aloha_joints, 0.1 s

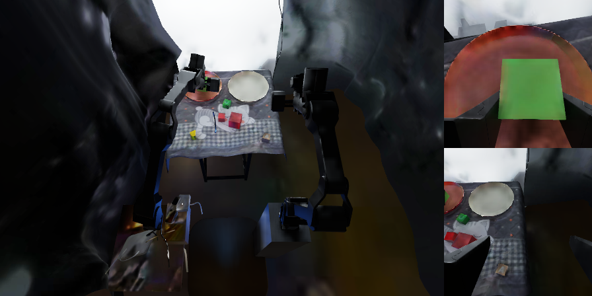R joints -1 70 73 -44 0 -1, 353 -258 268, 75 -1 -66, -1 -100 0, 86. L joints -15 146 129 -34 -5 -5, 622 92 55, 63 -9 -77, -16 -99 -1, 44. Camera -190 -25 913, 48 2 -88, 0 -100 -2
[-0.269, 2.552, 2.258, -0.595, -0.081, -0.079, 0.52, -0.022, 1.230, 1.274, -0.768, -0.004, -0.012, 1.00]

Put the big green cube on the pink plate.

[-0.254, 2.624, 2.338, -0.599, -0.071, -0.064, 0.00, -0.022, 1.230, 1.274, -0.768, -0.004, -0.012, 1.00]
